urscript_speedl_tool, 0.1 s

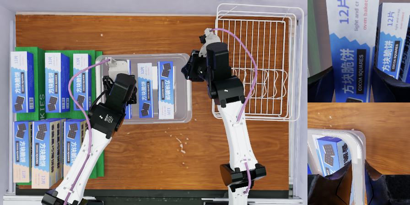R 119 861 108, -39 81 45, 91 42 2, 17. L -109 863 30, -1 86 50, 100 -1 3, 52. Camera 971, 0 100 -2, 100 0 0

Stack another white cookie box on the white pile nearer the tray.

speedl(in_tool([0.000, 0.000, 0.000, 0.00, 0.00, 0.00]), a=5) # right
rq_move(255) # right
speedl(in_tool([0.078, -0.032, -0.107, -0.06, 0.03, -0.05]), a=5) # left
rq_move(222) # left
